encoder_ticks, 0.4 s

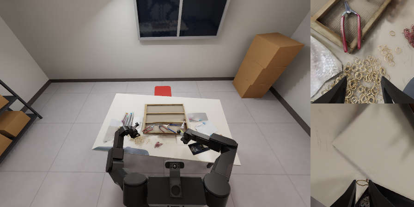R joints -66 36 93 -86 -75 -6 71, 448 -170 45, -1 3 -100, 72 -69 -3, 17. L joints 37 -34 -15 61 56 -59 -73, 516 282 97, 26 -55 -79, -83 -55 11, 50. Camera -122 73 1216, 68 3 -74, 1 -100 -3
1300,2454,3106,1071,1195,1975,2852,17,2464,1663,1876,2744,2687,1382,1223,50

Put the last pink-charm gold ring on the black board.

1266,2626,3147,1056,1275,2287,2773,13,2464,1663,1876,2744,2687,1382,1223,50
